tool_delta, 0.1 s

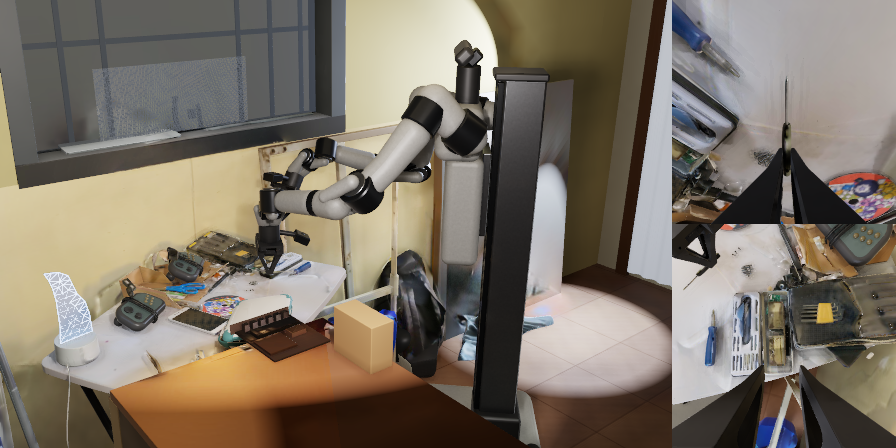R -170 721 2047, -36 82 -45, -79 0 62, 29. L -182 805 1842, -2 100 0, 20 1 -98, 6. Camera 856, 0 34 94, 100 0 0

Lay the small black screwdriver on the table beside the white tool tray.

R500500500500500500501 L545503497500501514494
